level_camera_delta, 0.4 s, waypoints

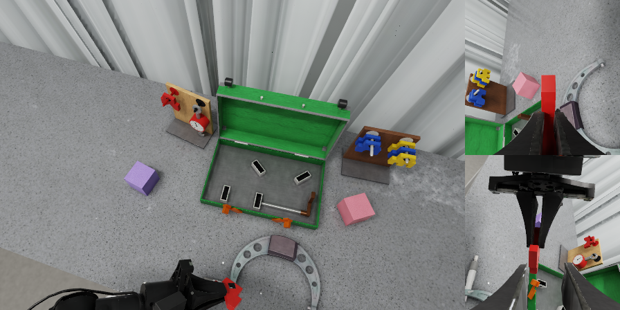R 48 505 -44, -73 35 58, 16 -75 65, 26. L -26 560 20, 89 44 14, -27 73 -64, 9. Camera 807, 0 89 45, 100 0 0

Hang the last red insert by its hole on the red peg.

R497510523498505500501 L509485506498498492491
